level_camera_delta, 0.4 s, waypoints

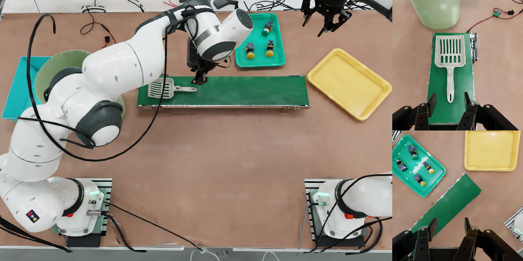R 358 602 540, 0 100 0, 70 0 -71, 55. L -28 848 522, -46 89 1, 0 -2 100, 55. Camera 1034, -2 95 32, 100 2 0

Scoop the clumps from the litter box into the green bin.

R500500500500500500499 L501489497498501499499
